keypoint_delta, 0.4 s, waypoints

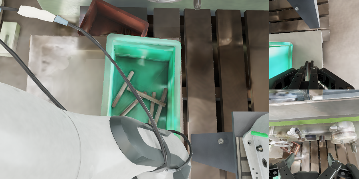R 486 342 345, -2 87 49, 100 4 -4, 89. L 79 761 -111, 15 98 14, -5 15 -99, 12. Camera 809, 5 98 18, 100 -5 0

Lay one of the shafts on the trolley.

L502505499501497511500501488
